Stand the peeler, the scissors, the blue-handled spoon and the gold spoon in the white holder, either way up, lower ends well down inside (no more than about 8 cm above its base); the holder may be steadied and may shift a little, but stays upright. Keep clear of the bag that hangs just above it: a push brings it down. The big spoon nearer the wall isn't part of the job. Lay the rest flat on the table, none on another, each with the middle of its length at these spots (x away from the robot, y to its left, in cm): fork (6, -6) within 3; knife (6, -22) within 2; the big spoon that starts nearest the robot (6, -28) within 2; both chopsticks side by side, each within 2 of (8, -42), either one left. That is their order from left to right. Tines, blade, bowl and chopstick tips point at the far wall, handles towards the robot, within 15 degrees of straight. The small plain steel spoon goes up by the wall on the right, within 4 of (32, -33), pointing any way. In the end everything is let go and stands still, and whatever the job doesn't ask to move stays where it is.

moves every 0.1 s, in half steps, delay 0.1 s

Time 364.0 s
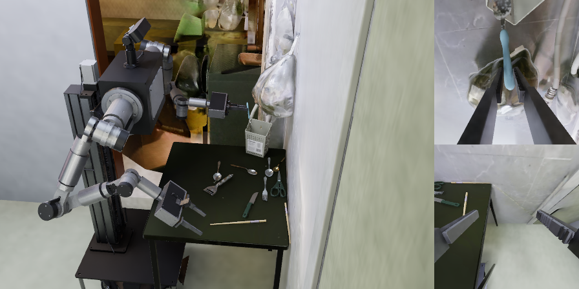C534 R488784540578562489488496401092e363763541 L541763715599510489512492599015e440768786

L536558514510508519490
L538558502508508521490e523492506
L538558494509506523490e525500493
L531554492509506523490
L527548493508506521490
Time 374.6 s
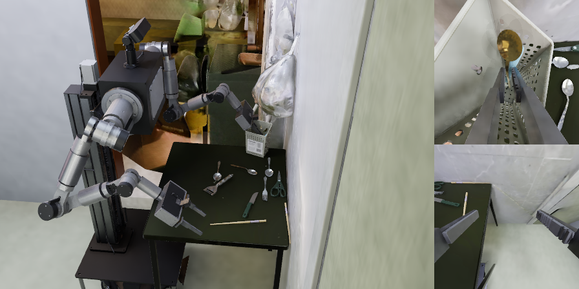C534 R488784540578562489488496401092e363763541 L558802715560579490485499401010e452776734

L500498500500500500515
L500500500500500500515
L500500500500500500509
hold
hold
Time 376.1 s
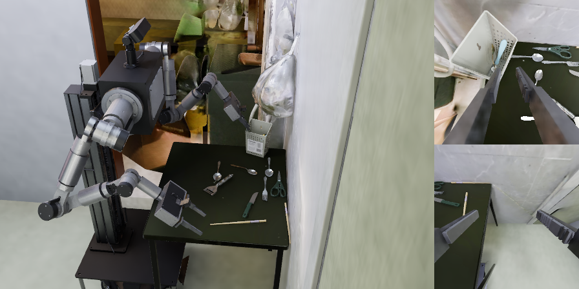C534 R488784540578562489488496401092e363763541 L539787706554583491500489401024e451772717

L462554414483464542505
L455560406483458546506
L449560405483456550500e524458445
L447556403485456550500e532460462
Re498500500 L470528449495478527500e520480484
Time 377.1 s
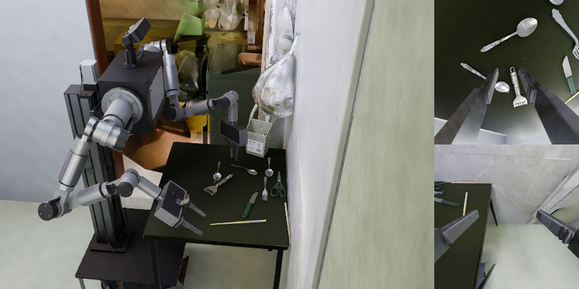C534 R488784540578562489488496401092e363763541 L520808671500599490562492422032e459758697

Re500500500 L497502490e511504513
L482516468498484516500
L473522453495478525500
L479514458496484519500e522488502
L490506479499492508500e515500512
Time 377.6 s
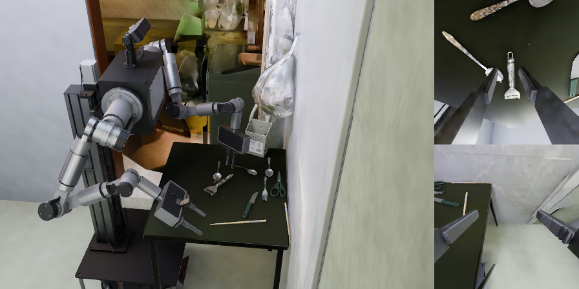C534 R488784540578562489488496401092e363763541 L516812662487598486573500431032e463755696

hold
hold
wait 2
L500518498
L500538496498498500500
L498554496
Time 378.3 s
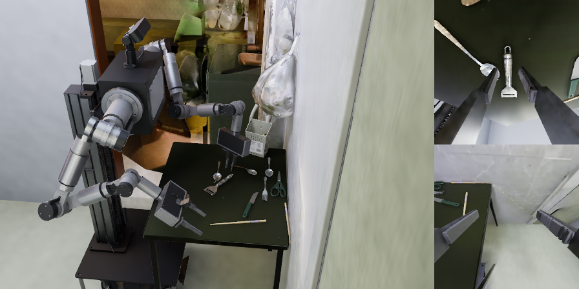C534 R488784540578562489488496401092e363763541 L516815661487598485573499432032e464756698

L497562494e506524536
L498546498e512520537
L498530504
L498514500
hold
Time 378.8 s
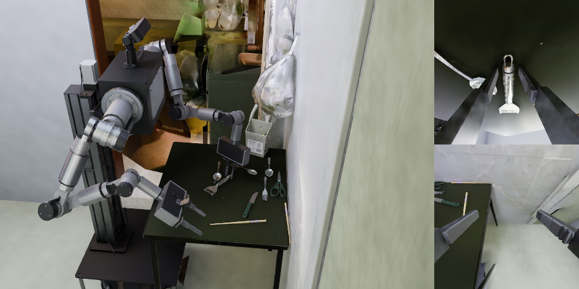C534 R488784540578562489488496401092e363763541 L515826661487598485573499432032e465760703

L500500500500498502467
L500500500500498502467
L500500500500500500478
L500500500500500500483
L500502500500500500483
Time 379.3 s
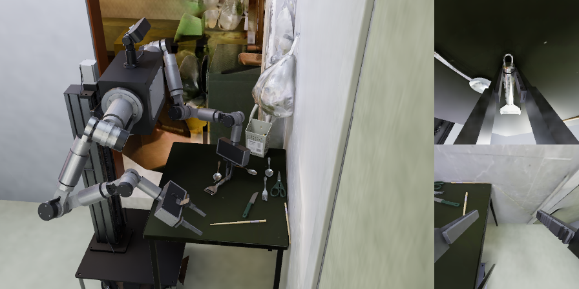C534 R488784540578562489488496401092e363763541 L515827661486598485574500432017e465759703

L500500500500500500483
L500482500
L500464500
L502458500e513498509
L502460500e517498512
L500478502
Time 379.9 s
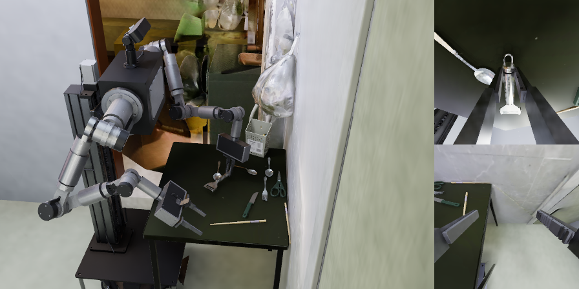C534 R488784540578562489488496401092e363763541 L515818661486598485574500432017e466759703

L500496500
hold
hold
L503492508503502492490
L506482517508504483490
L509468531517508470490
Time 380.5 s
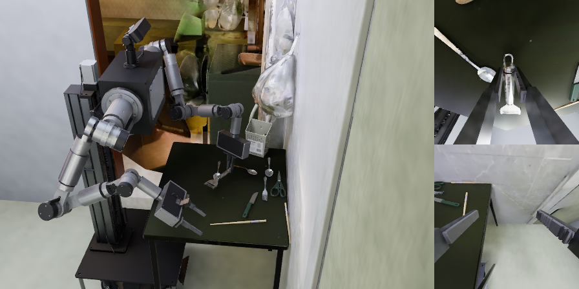C534 R488784540578562489488496401092e363763541 L516815662492599487572497431017e465761706

L515456543522510459490
L520440554528514449490e485536544
L525426564533516438490e492534555
L530416567535518436490
L532408569535518438490
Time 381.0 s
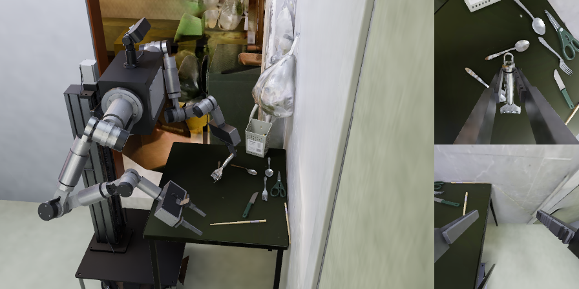C534 R488784540578562489488496401092e363763541 L523797677543590512556484419017e459768714

L536406568534518440490
L538406566532518444490e447534534
L535408564528516447490e406542527
L531414563525514451490
L523414560527516451490
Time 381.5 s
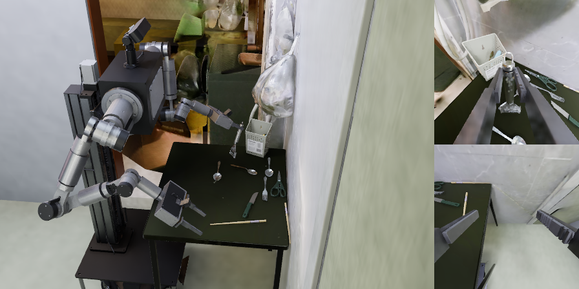C534 R488784540578562489488496401092e363763541 L533771695584549522533486407017e450776730

L516410557526518447490e428528591
L504424552527516449490e440518609
L495432547525516451490
L496458541520516462490
L502480536517514472490e471484604
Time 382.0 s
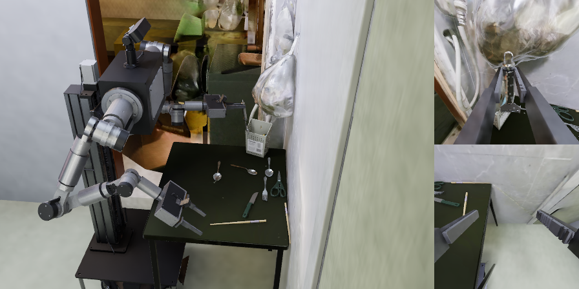C534 R488784540578562489488496401092e363763541 L535751708599502513513496401017e439779756

L505496528514510480490e459488569
L506510521509506489490
L512520521507504493490
L517528522509504493490e477490531
L522542518508504501490e468494518
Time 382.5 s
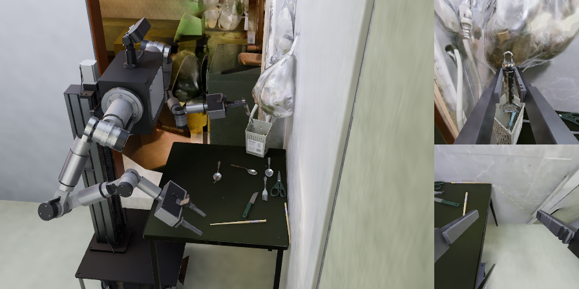C534 R488784540578562489488496401092e363763541 L538753715599488506507505400017e435775773

L524556513507502509490
L525554507504504516490
L525554503502506520490
L524554501502510522490e495496511
L524554499501512526490e498494514
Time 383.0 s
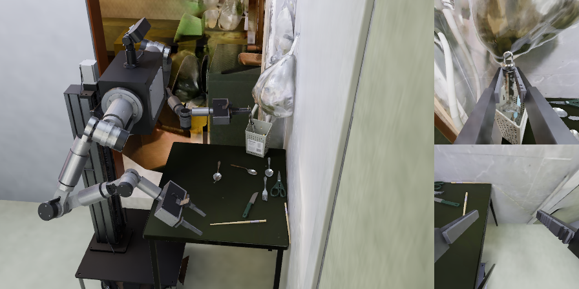C534 R488784540578562489488496401092e363763541 L545768717600503500500509400017e433774777

L520556498501510526490
L520556498500510522490
L516542498500508516490
L512530499501504512490
L506514499501502506522
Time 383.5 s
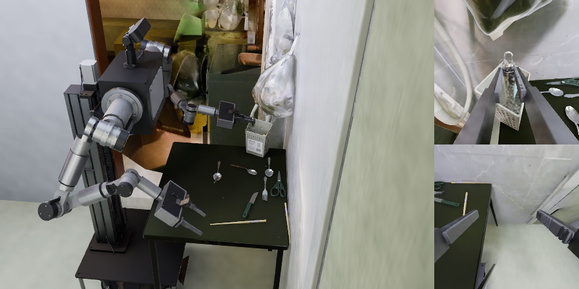C534 R488784540578562489488496401092e363763541 L549781717597522493491508401017e435772781

L502500500500502500522
L500500500500500500516
hold
hold
hold
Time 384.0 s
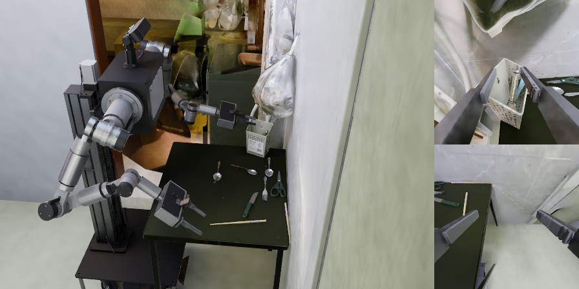C534 R488784540578562489488496401092e364763541 L550781717597523493490509401038e436771781

hold
hold
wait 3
R511510511501498506491 L480496500
R523518522501498512491 L462490502
R540528538502498520477 L449498512500502504500
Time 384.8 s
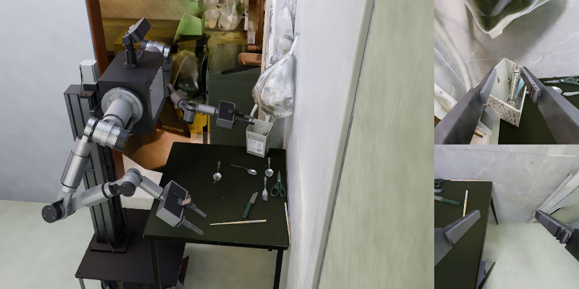C534 R490786542575566490490496401085e374767543 L546780717597523493491508401038e434770784

R554536552501494526480 L442504521503502508500
R563536561502494532466 L454532537504504520500
R566542569504494536473 L466556552503506530500
R568538571504492536467 L492562551506506538500e527456559
R564536569504492536478 L513566545507508544500e564454551
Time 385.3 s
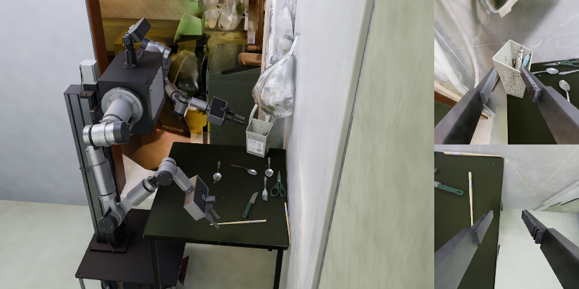C534 R506799559550587496496497400035e416777552 L536790727589544490484509402038e434761796

R562532568504494534489 L514540539504508550509
R558532568504494536500 L510518535504508554509
R556528568504492536500 L488486536506506554523
R556526566504492534500 L464462540508506553520
R549522557503494530500 L448446540507506547528
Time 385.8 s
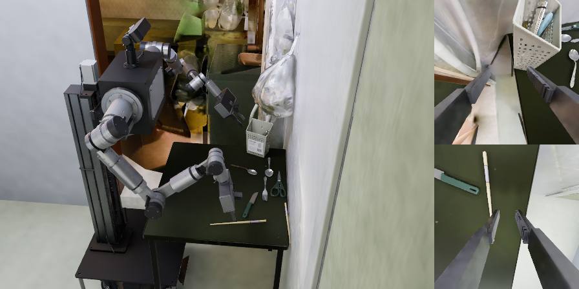C534 R521809578517599502504501400025e449768563 L534793737555583488474503403066e456741808

R542516552503494526500 L436434539507504542519
R532510539502496520500 L449448528505502528516
R523504526502496514500 L466464518504500516507
R511502511501498506500 L483484508503500508500
R502498502 L498494500
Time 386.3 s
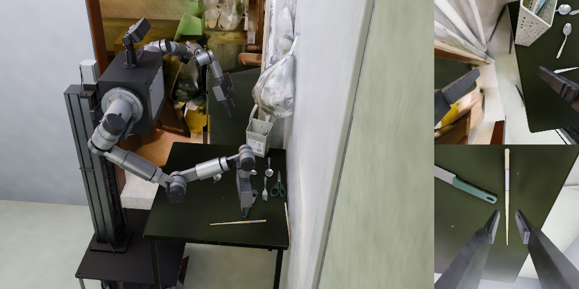C534 R528812586500600504507503400025e464757569 L522782744534594491472501404091e466723813

hold
hold
hold
R500520500
R500540502
R498556502
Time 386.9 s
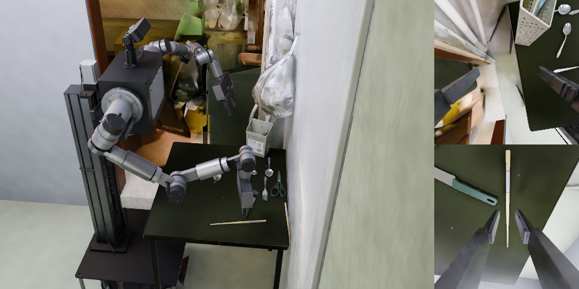C534 R529816587501600504507504400025e463758569 L522782744534594491472501404091e467723813

R498566502500498502500
R498550502
R500530502
R500516500
hold
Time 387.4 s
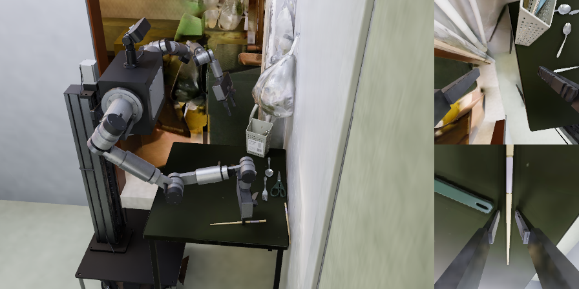C534 R529827587500600504508504400025e462759570 L522782744534594491472501404091e467723813

R500500500500500500475
R500500500500500500475
R500500500500500500486
hold
hold
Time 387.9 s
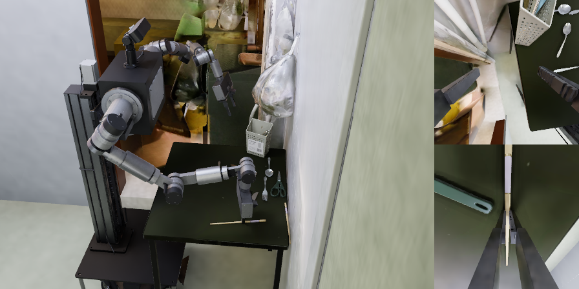C534 R529827587500600504508504400005e462759570 L522782744534594491472501404091e467723813

hold
R496480500
R494462497
R489460495
R483462494
R489478495
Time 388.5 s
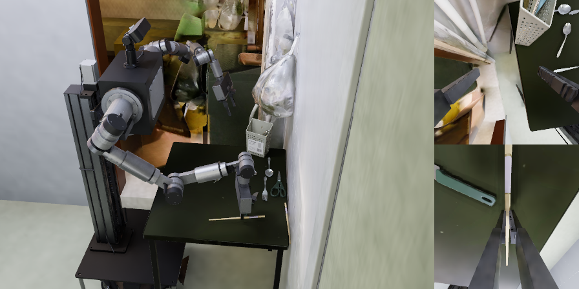C534 R526818587500600504508504400005e461759569 L522782744534594491472501404091e467723813

R498496498
hold
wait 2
R496498496500488500496
R493498495500476498496
R487498491500460498496
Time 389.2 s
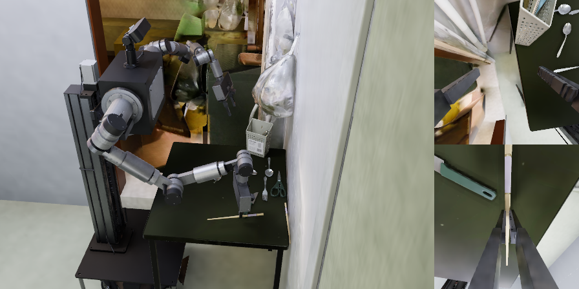C534 R525818586500600504517504402005e461760567 L522782744534594491472501404091e467723813

R483498490500446500496
R480496486500436500496
R476496485500426500496
R476496485498426500496
R478496484498426500496
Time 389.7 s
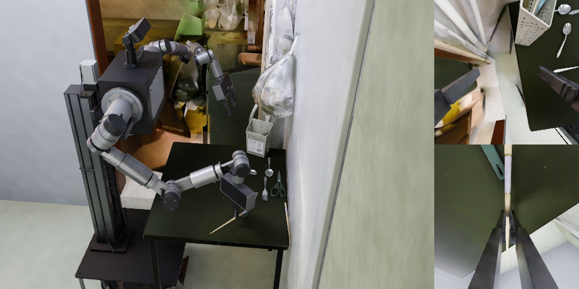C534 R520817583499600503574503433005e459762560 L522782744534594491472501404091e467723813

R478496484500426500496
R478496482500426500496
R478496482500426500496
R478496482500426500496
R478496482500426500496
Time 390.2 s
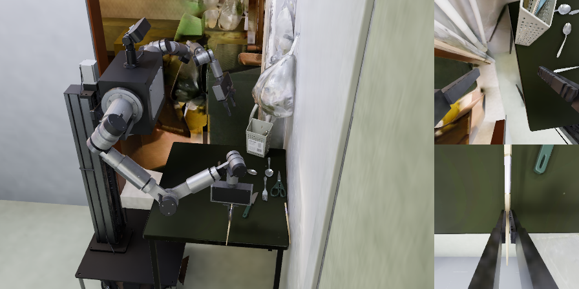C534 R513815579498600501600502501005e457763550 L522782744534594491472501404091e467723813

R478494482500426500496
R478494482500426500496
R480496482498426502496
R480496482498426502496
R480496484500426500496
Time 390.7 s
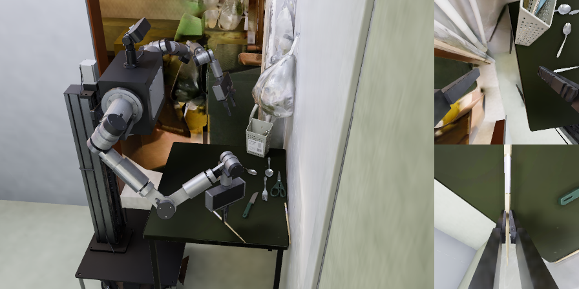C534 R507814574498600499573502569005e456762540 L522782744534594491472501404091e467723813

R480498484500428500496
R480500484500428500496
R484514486500438500496
R487526487500450500496
R491542491500470500496
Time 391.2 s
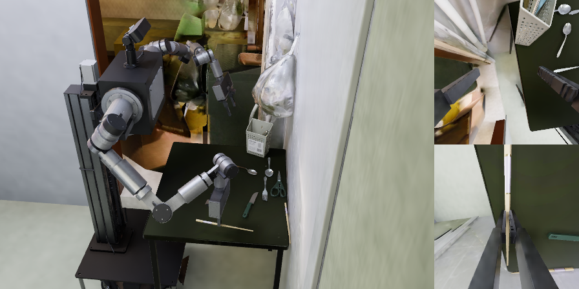C534 R503817571500600497517503599005e453761531 L522782744534594491472501404091e467723813

R493556495500486500496
R496544498500494500496
R500528500
R500514500500500500514
R500504500500500500511
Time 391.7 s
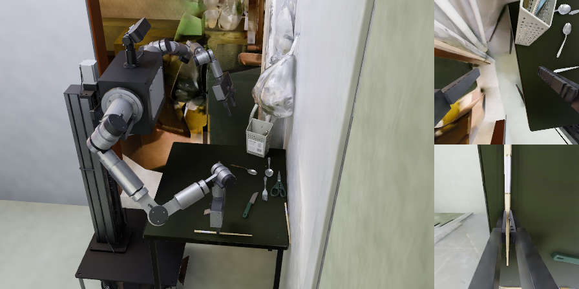C534 R502826570500600497511503599010e449763529 L522782744534594491472501404091e467723813

hold
hold
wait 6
R500482500
R500466502
R518462516504514496507
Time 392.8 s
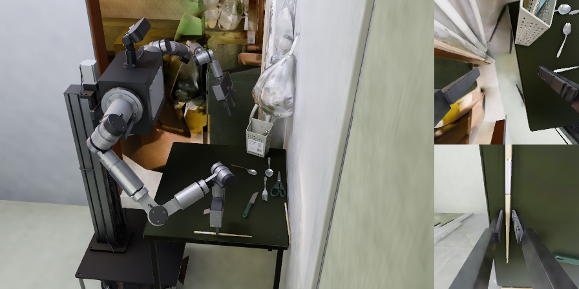C534 R502823570500600497511503599016e450763531 L522782744534594491472501404091e467723813

R534464530507526491507
R554478550510540485512
R571490562516554480510
R580494568520560480500
R584498569522564479500
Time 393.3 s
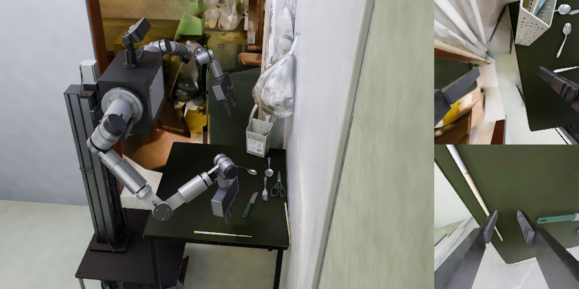C534 R518817583516599506552486584032e453764539 L522782744534594491472501404091e467723813

R584496571524564477500
R584494569524564479500
R584496565526562479500
R585496561528562479500
R583494559530562481500
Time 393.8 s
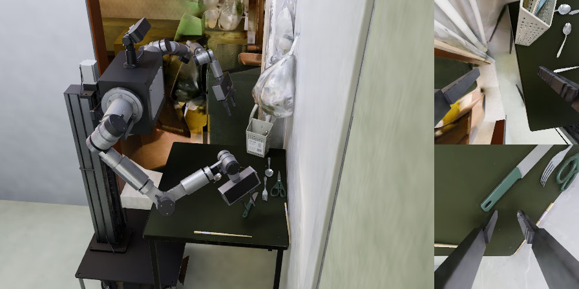C534 R542816601542590512584456531032e453766556 L522782744534594491472501404091e467723813

R583490559530560479500
R581490557532558478500
R581490555534558478500
R572490546530552481500
R559492542526544483500
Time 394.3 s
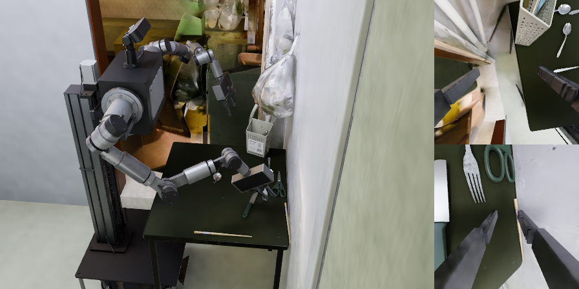C534 R564814614564576507574441467032e453765573 L522782744534594491472501404091e467723813

R544492529519530488500
R530494521513520492500
R515496510508510495500
R502498504
hold
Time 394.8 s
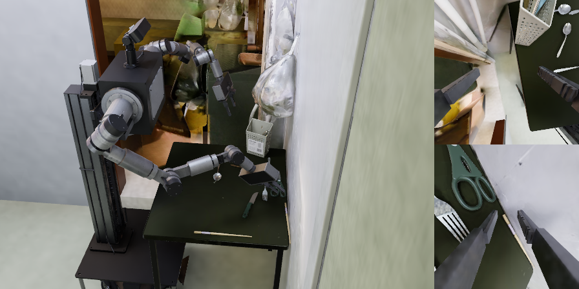C534 R571812619570571504562441449032e456762581 L522782744534594491472501404091e467723813

hold
hold
R512518501500500500468
R526536499498500502468
R530542499498500502479
R532542502498500500492
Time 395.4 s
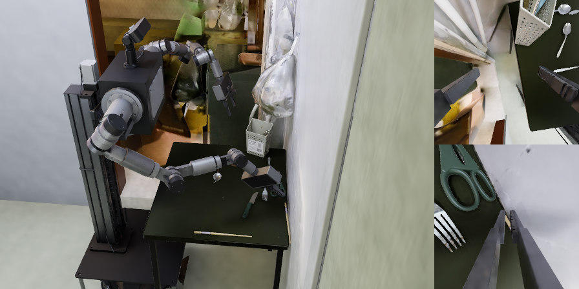C534 R575819619570572503563441449000e459759582 L522782744534594491472501404091e467723813

R522534502
R514524500
R499512490
R488502481
R475502475
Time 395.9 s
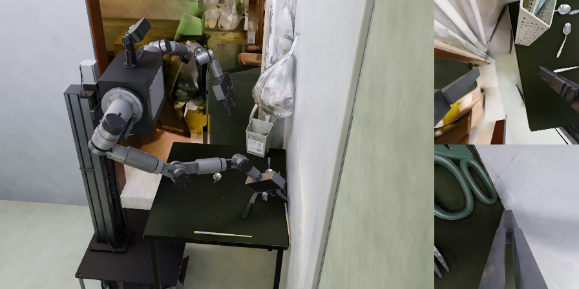C534 R578824618570571504563441450000e461757582 L522782744534594491472501404091e467723813

R465502472
R459504474
R457504477
R455504477
R455504477
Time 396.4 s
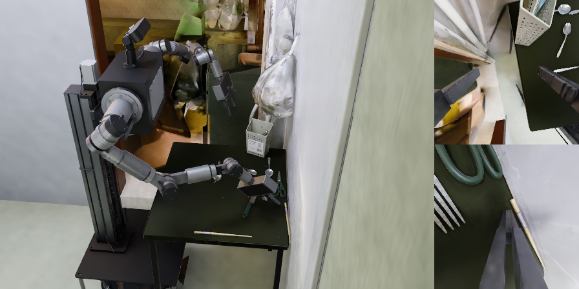C534 R567824611570571503563441450000e450767576 L522782744534594491472501404091e467723813

R455504477
R455502477
R455502477
R457502475
R459502472
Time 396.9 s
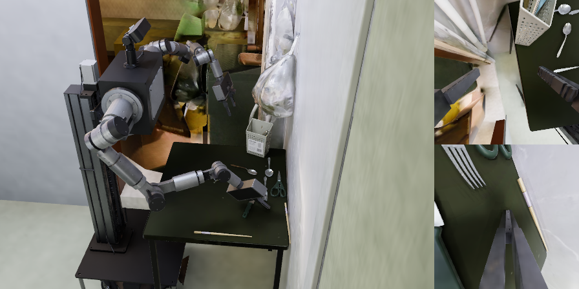C534 R556824605570571503563441449000e438774571 L522782744534594491472501404091e467723813

R459504472
R465504476
R472502479
R491484493500500500514
R509470505500500500508
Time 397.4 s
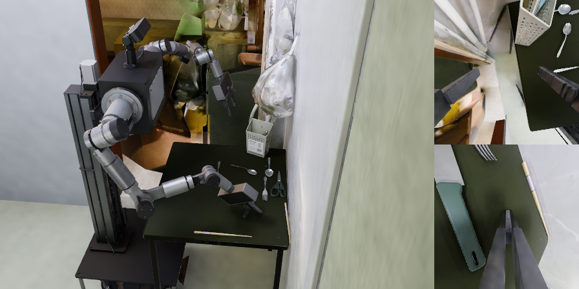C534 R547824599569572503563441450006e433776566 L522782744534594491472501404091e467723813

R514468502492492505500
R515470494481484514500
R514476482470472523505
R509482475463464528505
R509484469461460532506
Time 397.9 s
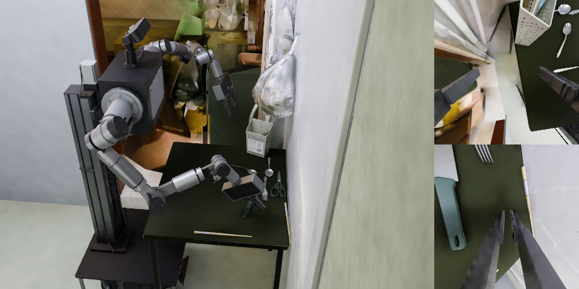C534 R551817597557582499580445477011e447769565 L522782744534594491472501404091e467723813

R508486463460458535500
R510482461460458535506
R509480457460456537505
R508478463468460534505
R507478469473466529500
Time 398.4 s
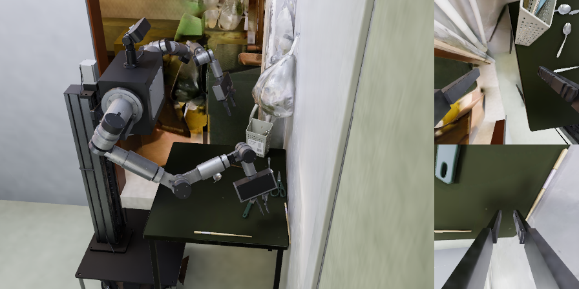C534 R552814586529594483592477531021e468754565 L522782744534594491472501404091e467723813

R506484477480476522500
R504488483488484515500
R501494494493492507500
R502496500e497500512
hold
